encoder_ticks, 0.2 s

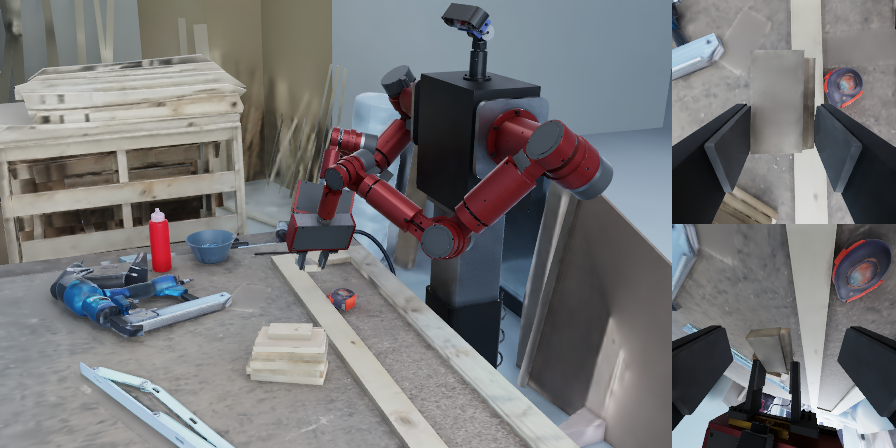R joints 146 -111 35 77 30 -94 -10, 420 -34 187, 32 35 -88, -94 23 -25, 78. L joints -127 -111 136 -78 -26 93 35, 456 43 167, 8 -43 -90, -99 3 -10, 43. Camera 990 1675 893, -32 -88 -34, -94 34 0
3715,791,2444,2925,2385,975,1936,78,605,785,3593,1164,1754,3101,2444,43

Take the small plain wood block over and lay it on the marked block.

3715,791,2444,2926,2385,975,1936,78,640,818,3527,1107,1830,3102,2326,36
